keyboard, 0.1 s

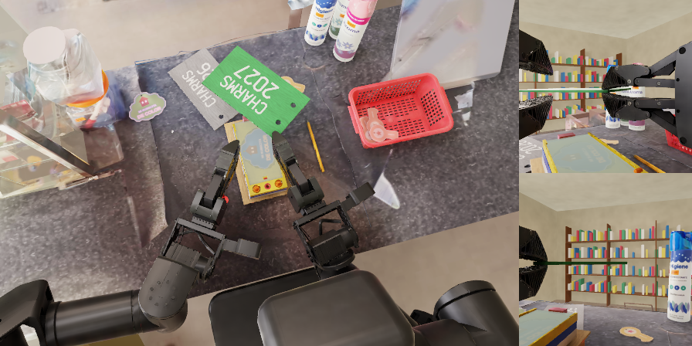R 32 777 286, -43 1 90, 1 100 -1, 4. L -51 767 264, 35 2 94, -1 100 -1, 26. Camera 931, 0 97 26, 100 0 0

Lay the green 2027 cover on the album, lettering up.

R> f1 x4 L> x1
